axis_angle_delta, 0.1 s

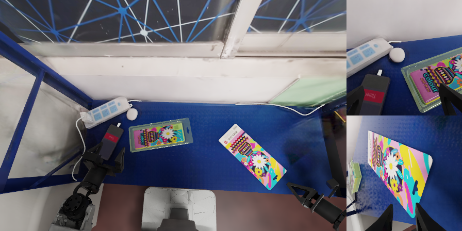R 282 -439 53, 58 59 -57, -27 -52 -81, 26. L 393 258 153, 89 -18 -43, -19 -98 0, 89. Camera 338 -4 776, 29 6 -96, 5 -100 -4

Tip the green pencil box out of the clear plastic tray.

right position: 1.2 2.1 0.9; rotation: 0.75 0.11 0.65 3.7; gripper: 2.7
left rotation: -0.94 0.23 0.24 0.1; gripper: 9.0
